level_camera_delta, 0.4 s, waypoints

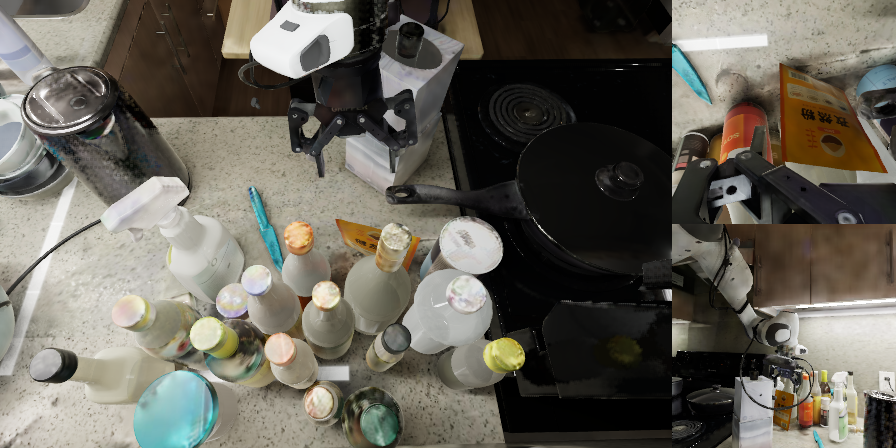R 28 401 276, 12 96 -25, 99 -13 -2, 88. Camera 592, 0 90 45, 100 0 0

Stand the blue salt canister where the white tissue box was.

R665517445532536508501
